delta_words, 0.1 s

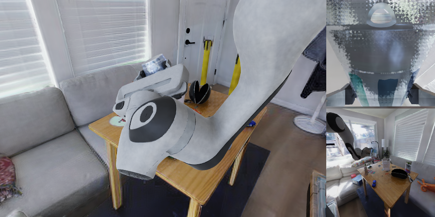R -22 174 494, 10 -41 91, -83 46 30, 69. Camera 431, 1 52 86, 100 -1 0

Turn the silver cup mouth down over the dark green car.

R right 27 down 71 near 55 tipaway 5 cw 5 tipleft 21 close 2
